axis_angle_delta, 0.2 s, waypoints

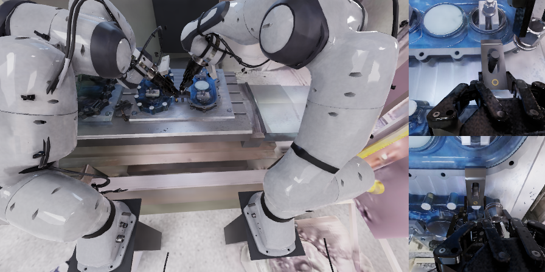R 610 27 136, -2 50 -87, -100 -3 0, 26. L 644 68 59, 0 -64 -77, -100 0 0, 41. Camera -112 -10 683, 58 -8 -81, -8 -100 5

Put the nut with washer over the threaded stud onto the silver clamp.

right position: 2.8 0.5 -0.8; rotation: 0.09 0.25 -0.96 2.0; gripper: 0.0
left position: -0.1 0.1 -0.2; rotation: 0.98 0.20 -0.05 0.2; gripper: 0.1
